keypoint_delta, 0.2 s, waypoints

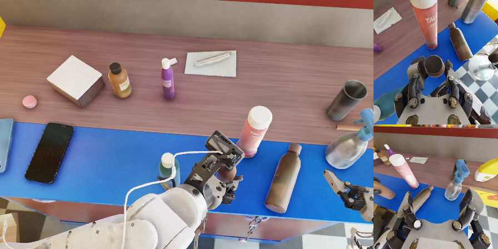R 339 603 211, -19 26 95, 98 1 19, 120. L 90 661 215, 56 58 59, 73 0 -69, 42. Camera 781, 0 90 45, 100 0 0

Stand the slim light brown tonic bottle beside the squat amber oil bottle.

L488484520474496528536497470
